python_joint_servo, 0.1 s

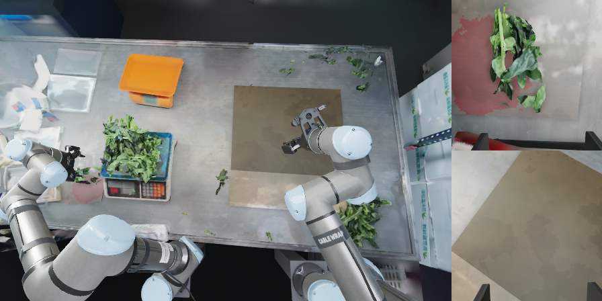R joints -67 -85 -101 -62 93 -7, 549 -199 336, 32 19 -93, 50 -86 0, 87. L joints -37 -112 -90 -69 90 -37, 482 718 149, 0 -1 -100, 100 0 0, 87. Camera 298 6 1137, 25 6 -97, 1 -100 -5
right.servo_j([-1.167, -1.488, -1.763, -1.086, 1.621, -0.116])
right.gripper.move(0.087)
left.servo_j([-0.653, -1.947, -1.572, -1.198, 1.570, -0.652])
left.gripper.move(0.087)

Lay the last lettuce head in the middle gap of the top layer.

left.servo_j([-0.605, -1.957, -1.623, -1.139, 1.568, -0.610])
left.gripper.move(0.088)
